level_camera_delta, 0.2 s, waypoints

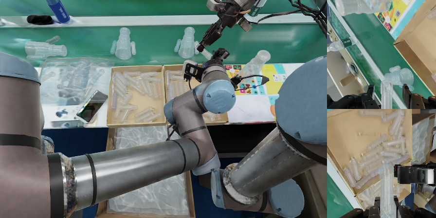R 157 516 455, -58 73 -36, -15 -53 -84, 23. L 192 530 411, 16 55 82, -58 72 -38, 50. Camera 757, 2 94 35, 100 -2 0

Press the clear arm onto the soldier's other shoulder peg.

R500500500500500500478 L503509518499501501499
